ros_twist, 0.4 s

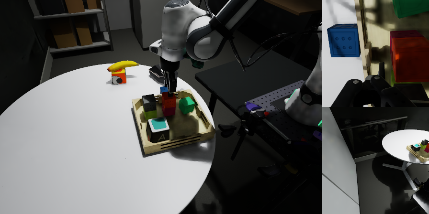R 490 -304 126, 0 0 -100, 26 97 0, 65. Camera 801 263 653, -31 -65 -70, -90 44 0

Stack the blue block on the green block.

twist: {linear: {x: -0.022, y: -0.049, z: 0.013}, angular: {x: 0.01, y: 0.01, z: -0.67}}
gripper: {position: 0.072}
